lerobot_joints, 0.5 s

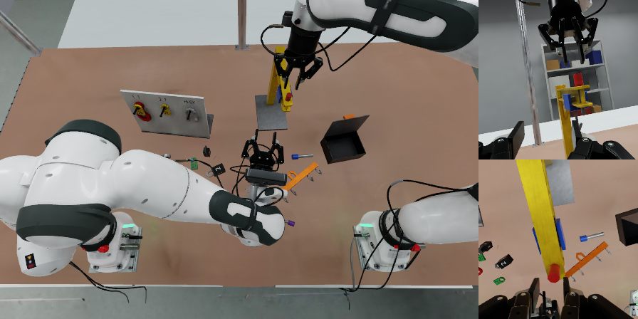R joints 4 7 37 -94 8 92 48, 404 -139 383, -25 5 -97, -13 -99 -2, 32. L joints -72 32 -19 -118 111 77 -138, 290 -65 278, 97 -15 20, -12 -98 -15, 59. Camera -53 19 935, 36 1 -93, -1 -100 -1
{"right_j1.pos": 3.8, "right_j2.pos": 7.4, "right_j3.pos": 36.9, "right_j4.pos": -93.9, "right_j5.pos": 7.7, "right_j6.pos": 92.1, "right_j7.pos": 48.1, "right_grip.pos": 36, "left_j1.pos": -71.6, "left_j2.pos": 32.0, "left_j3.pos": -19.2, "left_j4.pos": -118.1, "left_j5.pos": 111.0, "left_j6.pos": 77.4, "left_j7.pos": -137.9, "left_grip.pos": 66}

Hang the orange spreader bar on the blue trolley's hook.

{"right_j1.pos": 3.8, "right_j2.pos": 7.4, "right_j3.pos": 36.9, "right_j4.pos": -93.9, "right_j5.pos": 7.7, "right_j6.pos": 92.1, "right_j7.pos": 48.1, "right_grip.pos": 37, "left_j1.pos": -64.9, "left_j2.pos": 28.6, "left_j3.pos": -24.8, "left_j4.pos": -115.5, "left_j5.pos": 102.8, "left_j6.pos": 101.6, "left_j7.pos": -126.7, "left_grip.pos": 67}
